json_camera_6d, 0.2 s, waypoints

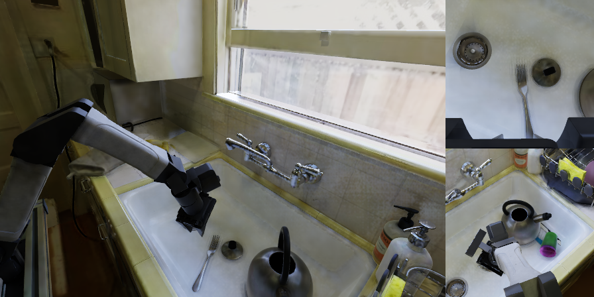R -83 256 668, 20 64 74, 90 18 -40, 39. Camera 699, 4 -89 -46
{"arm": {"position": [-0.083, 0.256, 0.668], "rotation": [0.385, -0.746, 0.543, 0.901, 0.176, -0.397], "gripper": 0.039}}

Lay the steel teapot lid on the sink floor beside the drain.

{"arm": {"position": [-0.070, 0.306, 0.680], "rotation": [0.347, -0.711, 0.612, 0.930, 0.178, -0.321], "gripper": 0.040}}
